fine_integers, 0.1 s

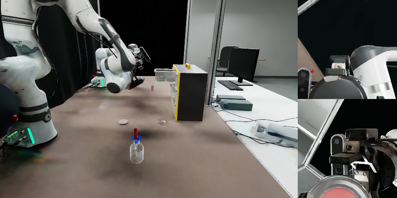R 435 -122 332, 23 95 22, -80 31 -52, 61. L 437 -109 335, 13 -99 1, -56 -6 82, 79. Camera 557 -1227 462, -3 95 -32, 100 4 1
43540,-12242,33184,-11185,8057,6485,6143,43652,-10949,33545,15459,-3750,5708,7894

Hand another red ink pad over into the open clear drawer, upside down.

43619,-11787,33088,-11158,8039,6433,2142,43790,-11249,33513,15441,-3707,5717,3784
